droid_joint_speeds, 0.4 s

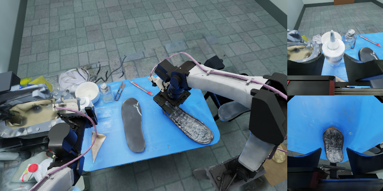R joints 21 112 82 -55 0 -2, 324 -186 221, 7 4 -100, 39 -92 -1, 87. L joints -16 95 35 49 0 0, 431 187 287, 94 -27 -21, -27 -96 0, 62. Camera 115 47 860, 44 -17 -88, -36 -93 0

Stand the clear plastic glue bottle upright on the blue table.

[0.01, 0.02, -0.07, 0.06, 0.01, 0.01, 0.00, 0.00, 0.25, -0.09, 0.34, 0.00, 0.00, 0.76]
